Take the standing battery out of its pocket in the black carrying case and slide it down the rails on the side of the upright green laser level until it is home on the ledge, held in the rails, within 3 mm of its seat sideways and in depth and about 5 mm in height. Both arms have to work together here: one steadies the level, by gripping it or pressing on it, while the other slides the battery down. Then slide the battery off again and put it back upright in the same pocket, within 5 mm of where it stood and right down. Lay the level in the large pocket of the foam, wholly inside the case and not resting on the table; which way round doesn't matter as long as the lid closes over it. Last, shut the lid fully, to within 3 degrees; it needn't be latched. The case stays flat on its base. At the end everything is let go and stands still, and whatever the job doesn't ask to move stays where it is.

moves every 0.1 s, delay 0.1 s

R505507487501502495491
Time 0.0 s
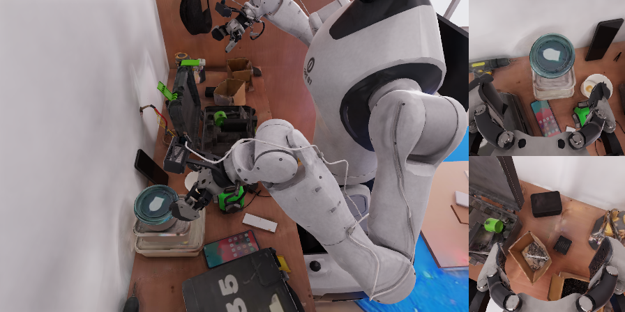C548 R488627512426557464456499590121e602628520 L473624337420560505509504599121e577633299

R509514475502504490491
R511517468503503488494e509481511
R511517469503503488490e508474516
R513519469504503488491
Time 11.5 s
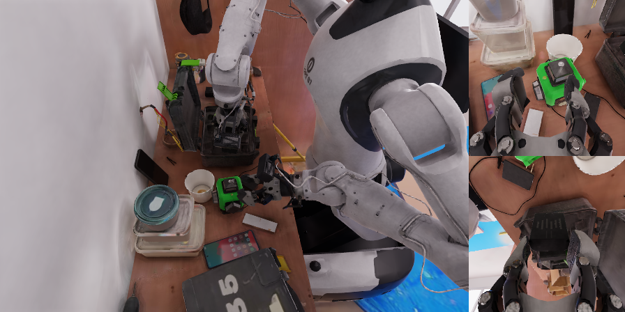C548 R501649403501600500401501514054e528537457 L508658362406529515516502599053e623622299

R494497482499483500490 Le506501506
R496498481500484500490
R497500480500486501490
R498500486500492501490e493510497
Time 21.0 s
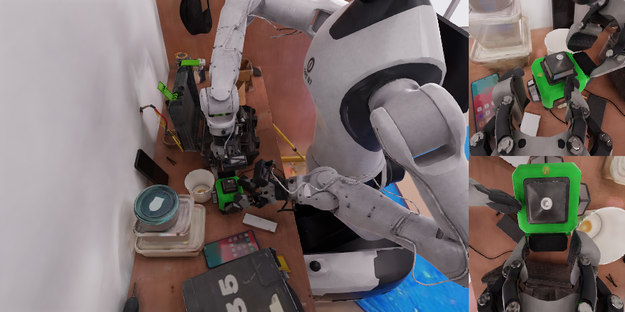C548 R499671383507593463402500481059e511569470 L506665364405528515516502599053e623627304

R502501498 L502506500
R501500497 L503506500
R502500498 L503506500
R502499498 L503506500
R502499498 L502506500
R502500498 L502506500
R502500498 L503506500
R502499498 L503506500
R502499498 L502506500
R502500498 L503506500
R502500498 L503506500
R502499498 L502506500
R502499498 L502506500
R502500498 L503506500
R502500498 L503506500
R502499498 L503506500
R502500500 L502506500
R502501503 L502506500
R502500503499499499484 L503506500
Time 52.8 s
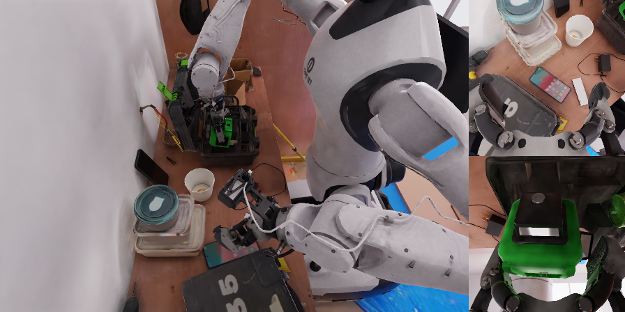C548 R496664427515599500500500600114e521546470 L503631326435561545558501582120e623599285

hold
R501504499498499500490
R502509499496499502490
R503514502497500502490
R504515502
R502511501
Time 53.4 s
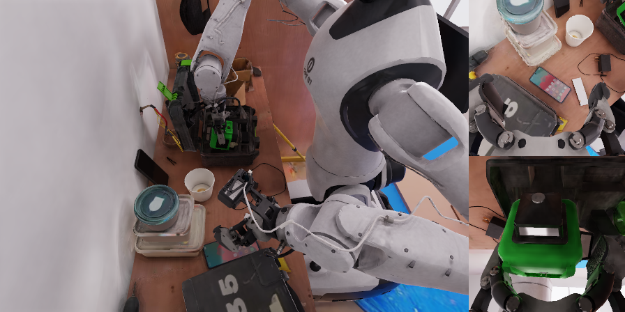C548 R496667427512599496499504600114e520547472 L503631326435561545558501582120e623599285

R501509500
R499508500
R500508500
R500506500
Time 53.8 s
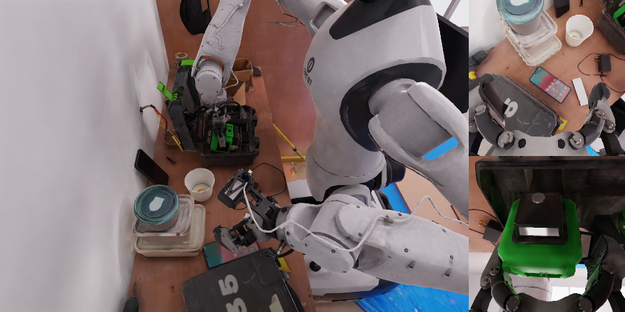C548 R497671427513599496499504600114e519550472 L503631326435561545558501582120e623599285

R500506500
R500506500
R500506500
R500506500
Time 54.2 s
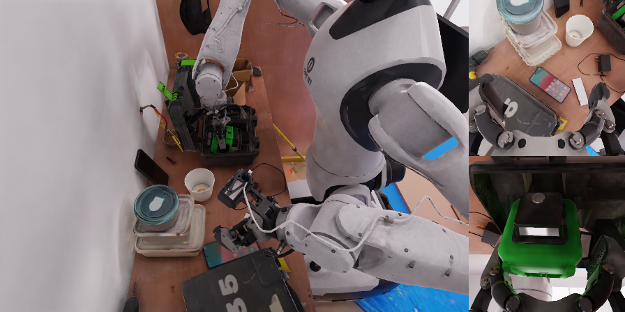C548 R497673427513599496499504600114e518551471 L503631326435561545558501582120e623599285

R500503501
hold
hold
hold
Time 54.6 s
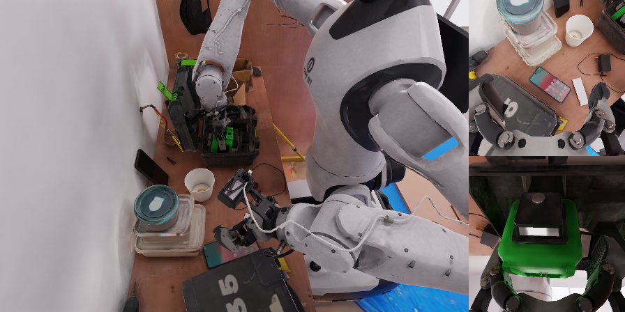C548 R497675427513599496499504600114e517552471 L503631326435561545558501582120e623599285

R500503500
R500505500
R500505500
R500505500
R500506500
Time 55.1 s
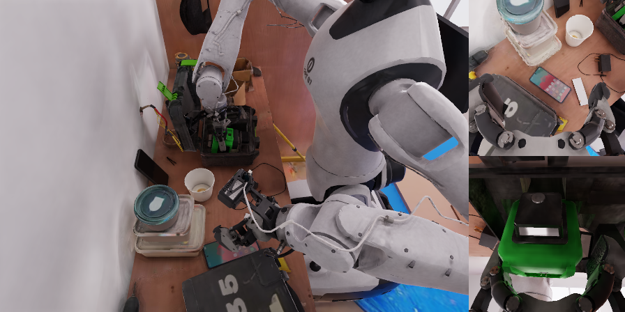C548 R497676427513599496499504600114e517553471 L503631326435561545558501582120e623599285

R500505500
R500503500
hold
hold
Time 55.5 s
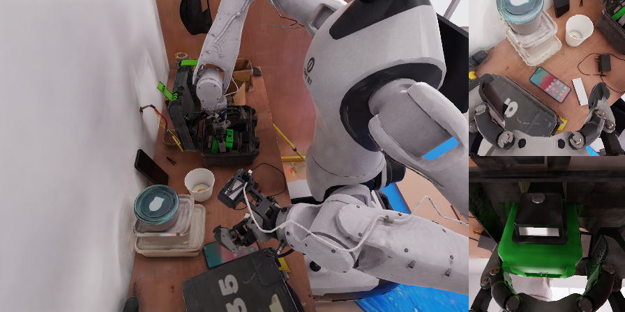C548 R497677427513599496499504600114e516554471 L503631326435561545558501582120e622598285

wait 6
R500500500500500500514 L492498512501504500496
R500500500500500500507 L484496525503509501500
R500500500500500500506 L484496523503509501500
R500492500 L484497522503508501494
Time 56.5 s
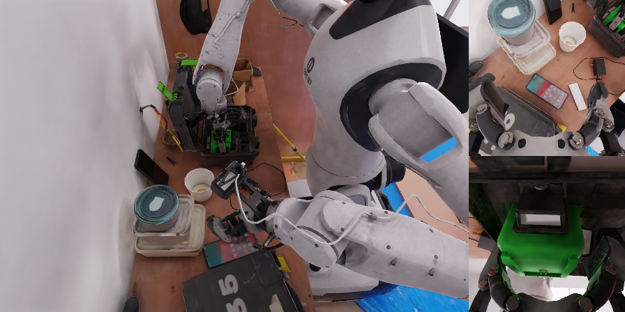C548 R497678427513599496499504600118e516554471 L499630333438559552564499577117e615596281

R500484500 L481496527503510501495
R500483500 L485497523502508500500
R502480500501500502500 L484497522502508501494
R504475500501501504500 L481496526504510501494
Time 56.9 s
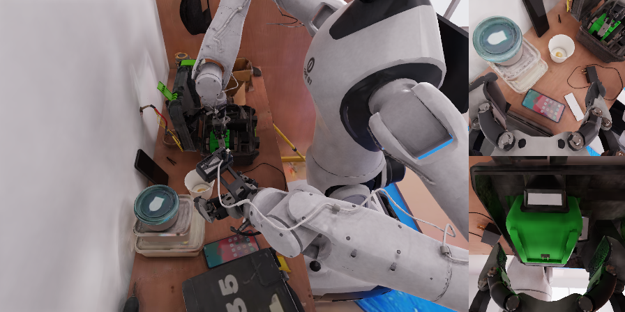C548 R497672427512599497499503600119e518550471 L493628343444555562573497569111e602588276

R503477500501500505500 L485498522502509501500
R509477505501500507500 L485498521501508501494
R516474509502501509500 L482497526503510501495
R516477508502501508500 L485499521502509500500
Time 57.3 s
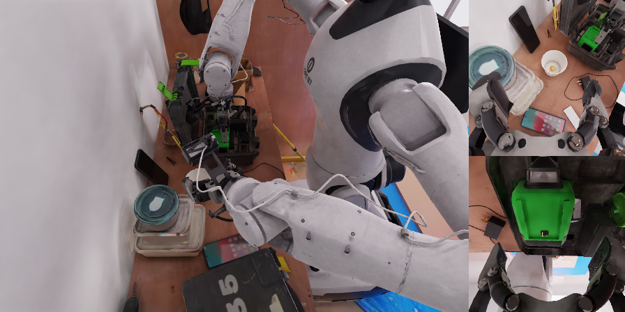C548 R499663428503600499499501600119e524542474 L485626353451550572581496558104e586575274

R518482513500500506500 L487501518501507500494
R523485520500500506500 L485499521502508501495
R527486524500500506500 L484498524503509501500
R520490529500500504500 L483498524503509500494
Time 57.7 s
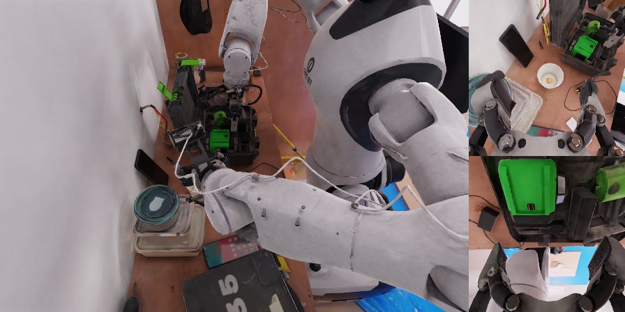C548 R507656434493600499499501600119e532534482 L479624363460547579588495547098e569564278

R512493534 L483498524503509500494
R508494535500501502500 L483498523502508501500
R506496535 L483498522502508501494
R503498537 L484497523503508501495
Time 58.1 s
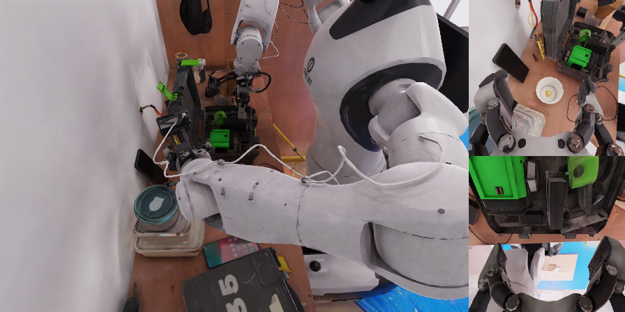C548 R512653447489599499499500600119e541531493 L473623373470543585593494535091e555560286

R501498538 L483498523503508501500
R502499525 L489500515501506501500
R502499525 L489500514501505501495
R502498532 L488498518502506501495
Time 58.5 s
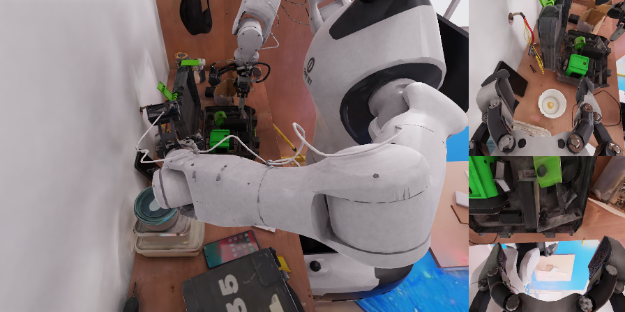C548 R512653460489599499499500600119e549529500 L467622381479539589597495525087e544560293

R501498538 L487498522503507501500
R501499525 L491500514502504501500
R501498525 L493502512501503500500
R500497531500500501500 L494502515501504500500
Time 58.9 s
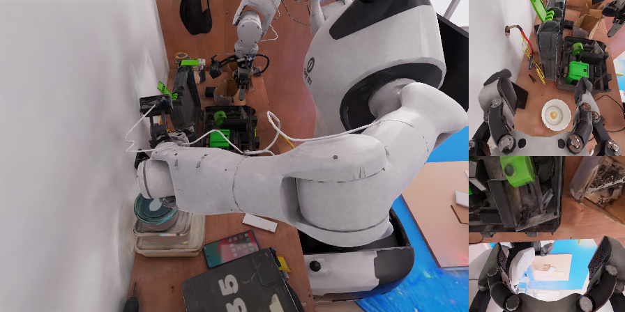C548 R512652472489599499499501600119e556529505 L463621388485536592598495518083e537562299

R499496537500502502500e525501515 L493502519501504501500
R500497525e518502512 L495502513
R499496524499501503500 L498503512500501500495
R498495531500500504500 L499505514500501499495
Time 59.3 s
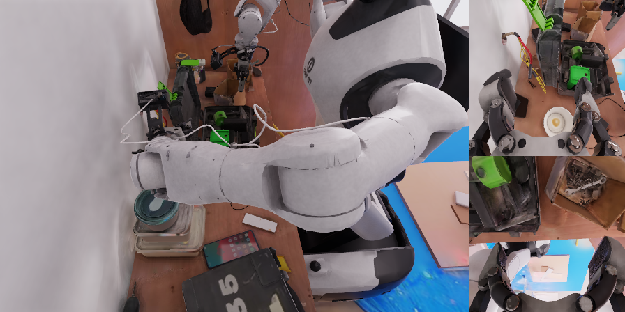C548 R512651484487599499499501600119e564528509 L461621394489535593599496514082e532564304

R498494535500502504500 L499506516500502499500
R498495525500501503500 L499504511e493497512
R499496521500501503500 L499503509e495496510
R499496519 L499503507
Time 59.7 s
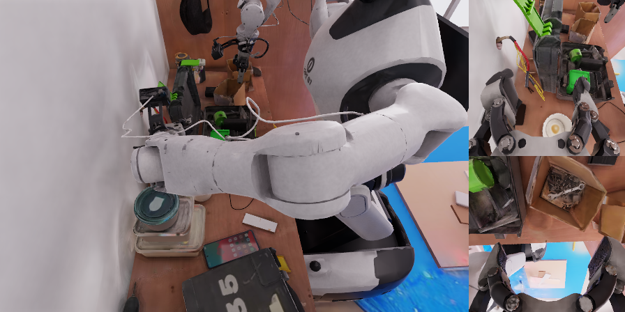C548 R511649495482598499499501600119e571528510 L461623399491535593599494512078e530564308

R499496519500501503500 L500502507
R499497515e511502505 L500502506500501500500
R500498512 L500503505
R499498509500501502500 L500502504
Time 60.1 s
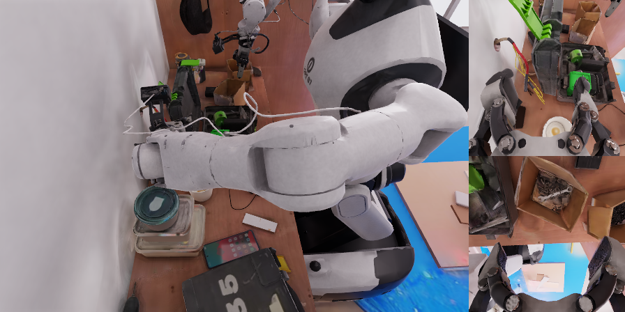C548 R510648501479598499499501600119e575528511 L461624402491535593599495511078e528564310

R499498508 L500502503
R500499505 L500501503e497495507
R500499506 L500501503e497495507
R500499506500500501500 L499501502
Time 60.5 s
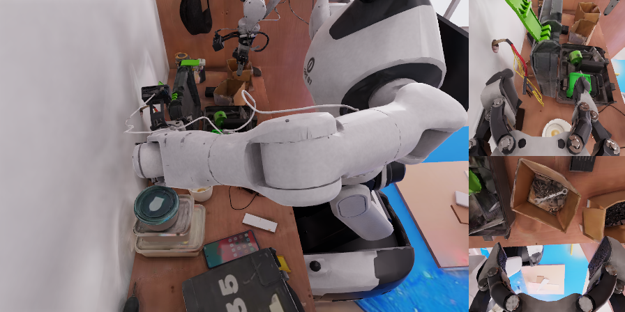C548 R510647504477597499500501600119e577528511 L461625403492535593599494511078e528563312

R500499506 L499501502
R500499505
R500499503
hold
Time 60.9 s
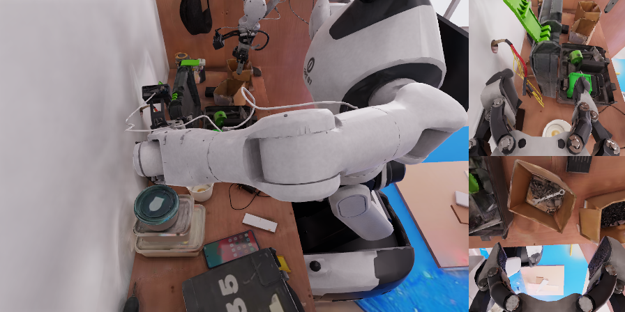C548 R509647506476597499499501600119e578528512 L461625404492535593599495511078e527563313

hold
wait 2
L499503509
L499506517
L500508521
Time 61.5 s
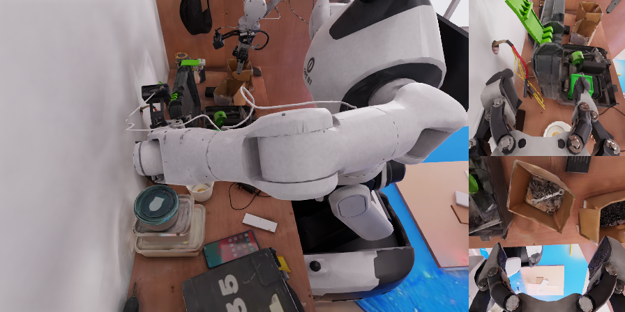C548 R509647506476597499500501600119e578528511 L461626406491535593599495511078e526563314

L499508521
L501507519
L503506518500501502500
L510502511500502506492
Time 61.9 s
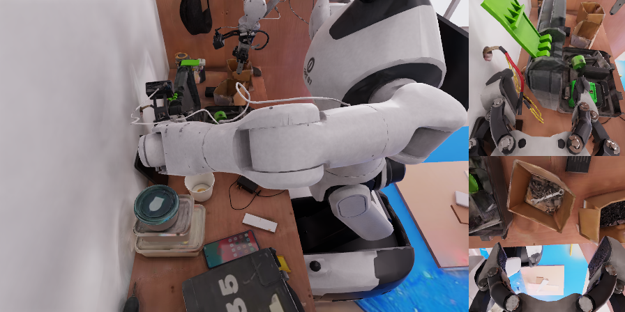C548 R509647506476597499500501600119e578528511 L460629414491535593599495511078e524565319

L517499505500503508492e504490497
L521496501500504510491e506487493
L525497501499505512494
L528499501500505513495
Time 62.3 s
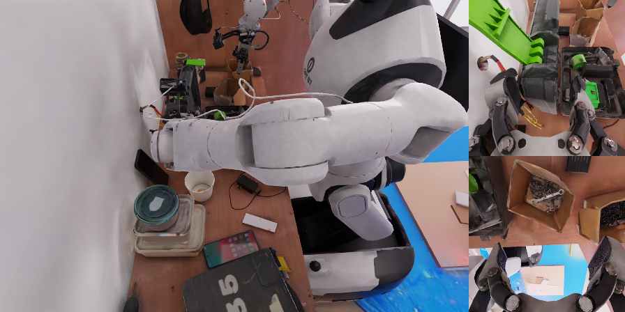C548 R509647506476597499500501600119e578528511 L467628417490534593599509507069e525562317

L531500501500505514500
L532503501499506515500
L532504501498506516500
L531506501497506516500
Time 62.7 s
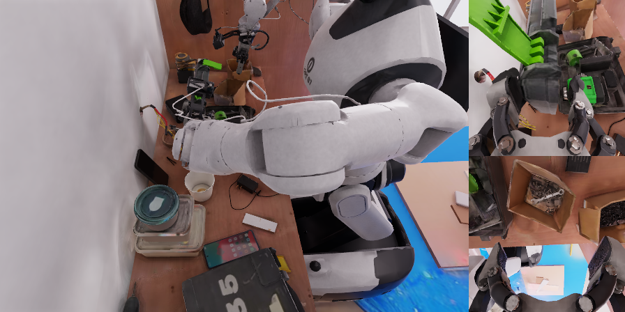C548 R509647506476597499500501600119e578528511 L478629417490533594595531499065e528559313

L532508501497506516500
L531511501497506516500
L530513501497506515500
L529515501496505516500
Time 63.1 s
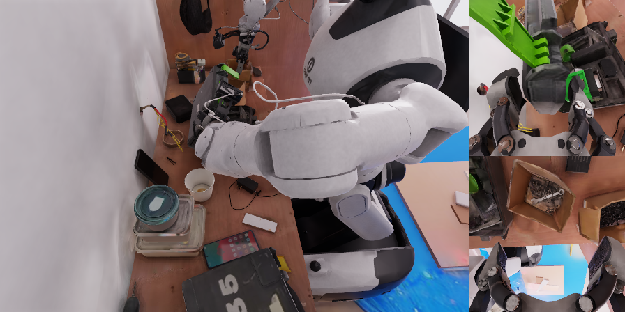C548 R509647506476597499500501600119e578528511 L491633418489535593584553490065e530557310

L527516501495504517500
L527519501495505516500
L526520502496505516500
L524522502496503517500
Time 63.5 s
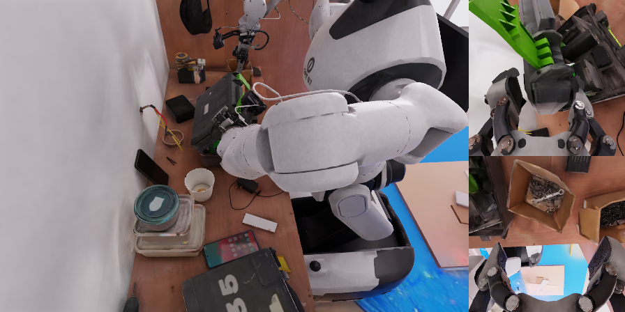C548 R509647506476597499500501600119e578528511 L501640418486537592567572481065e529557312

L523524501495503517500
L521525501495503516505
L518524501495502515505
L515523500496502513500e490512516
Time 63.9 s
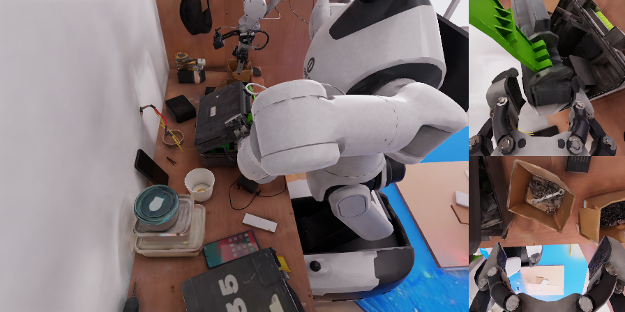C548 R510647506476597499500501600119e578528511 L509649419479539590545585474068e526558319

L513521500496502511500e492516510
L509518500497501510500
L508515500498501510500
L507512498499500507500e497516500
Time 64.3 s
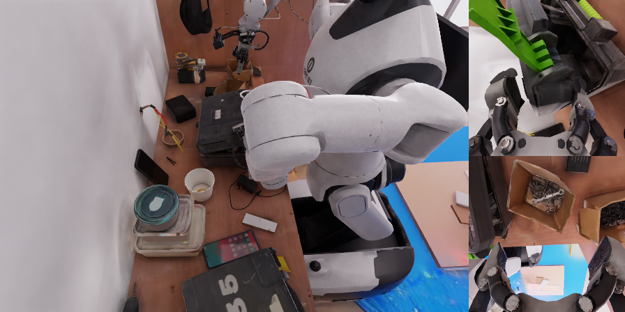C548 R510647506476597499500501600119e578528511 L513657419474539588529590469070e522563325

L506510496499500505500e500517490
L503505494500500503500
L503502492501500502500
L503501490501499502505
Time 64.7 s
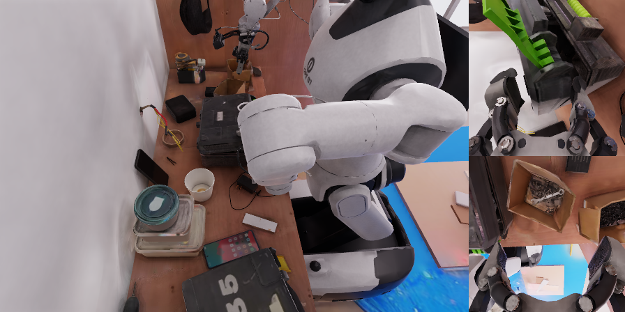C548 R510647506476597499500501600119e578528511 L515660417472538588522592467070e522568324

L504502490500499502505e505507483
L504499488500500500506e508504478
L502496487
L502495489
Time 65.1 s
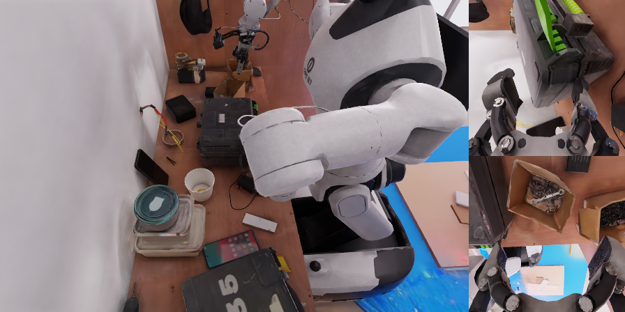C548 R510647506476597499500501600119e578528511 L517661413471538588521592468076e523570318

L502496491
L502497492500500499500e507499485
L502497493e508500484
L501497494
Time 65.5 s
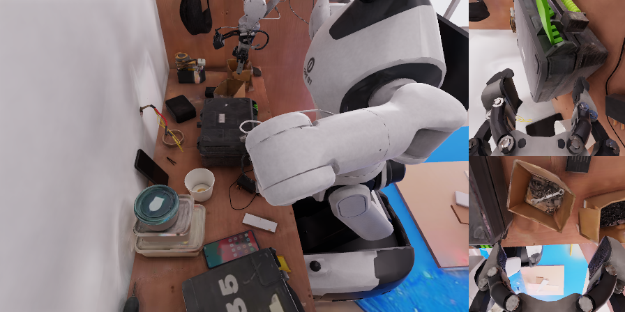C548 R510647506476597499500501600119e578528511 L517660409471538588522592468077e525568314

L502497495
L501497494
L501497495500500499500
L500498498e505500492
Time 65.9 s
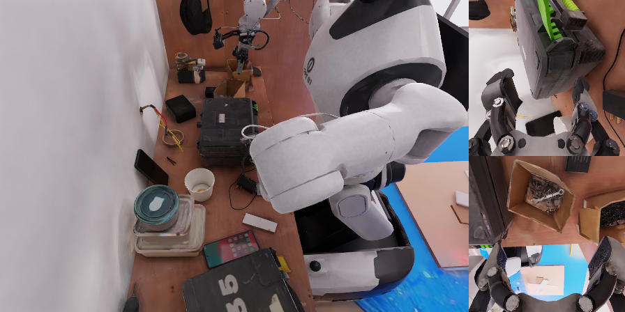C548 R510647506476597499500501600119e578528511 L518659407471538588523592468077e527568311

Le504502493
hold
hold
hold
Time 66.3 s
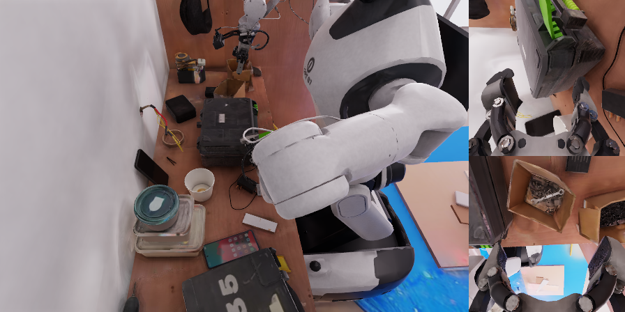C548 R510647506476597499500501600119e578528511 L518659406471538588524592468077e528567309

L499492492500501500513
L497485485500500500513
L493481480500499501519
L494481481500500501512
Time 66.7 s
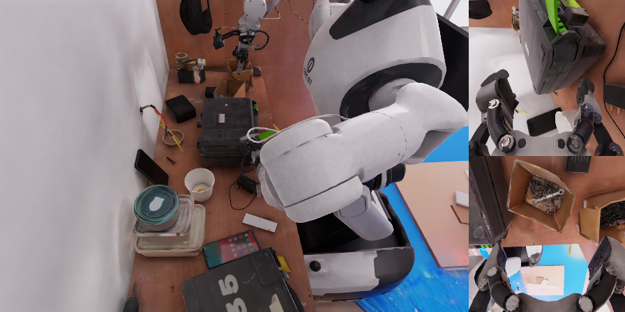C548 R510647506476597499500501600119e578528511 L518655403472538588523592468091e531564306

L493481481500499501517e524484477
L493481481500499501511e527485476
L493480481500499500517
L493480481500499500512
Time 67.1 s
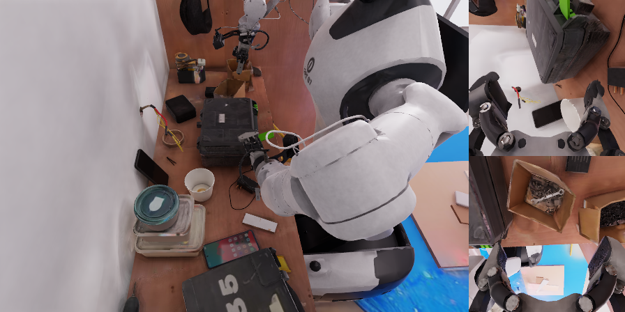C548 R510647506476597499500501600119e578528511 L516648395472538588523592468111e540557298

L495487488500499501507
L497496495
hold
hold
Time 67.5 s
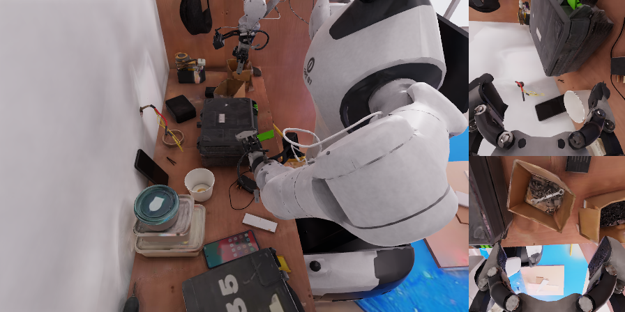C548 R510647506476597499500501600119e578528511 L515644391471538588523592468120e545553295

hold
hold
hold
hold
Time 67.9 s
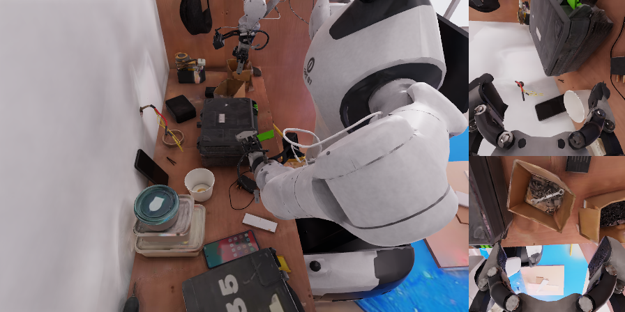C548 R510647506476597499500501600119e578528511 L515644391471538588523592468120e545553295

hold
hold
hold
hold
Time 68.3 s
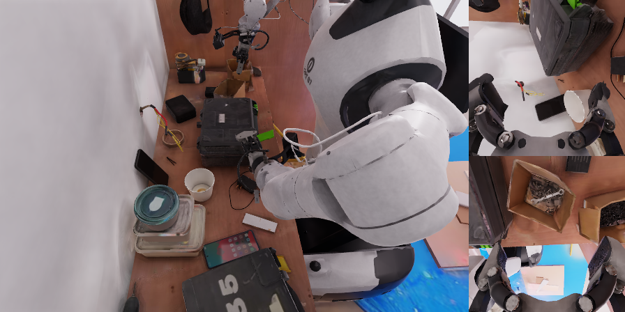C548 R510647506476597499500501600119e578528511 L515644391471538588523592468120e545553295

hold
hold
hold
hold
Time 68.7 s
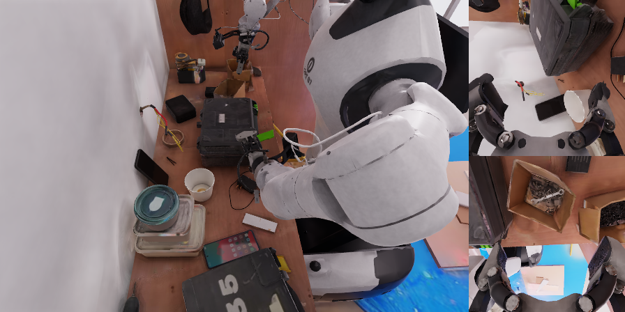C548 R510647506476597499500501600119e578528511 L515644391471538588523592468120e545553295

done
